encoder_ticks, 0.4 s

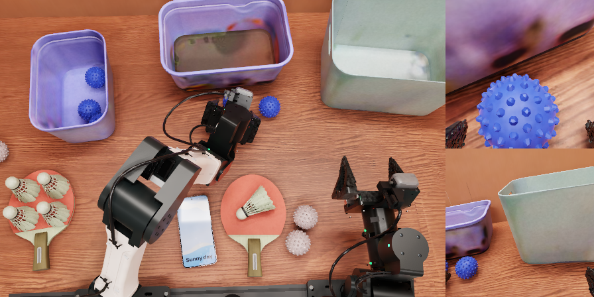R joints -7 1 0 -1 -8 9, 242 -258 183, 100 0 -3, -1 -99 -16, 93. L joints -36 124 58 31 -19 -1, 450 -8 26, 82 -19 -53, -32 -93 -16, 81. Camera 20 34 893, 35 -1 -94, -3 -100 0
1970,2059,2045,2033,1957,2148,93,1643,3455,2705,2406,1831,2034,81

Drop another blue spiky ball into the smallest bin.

1970,2059,2045,2033,1957,2148,93,1661,3476,2739,2404,1854,2041,74
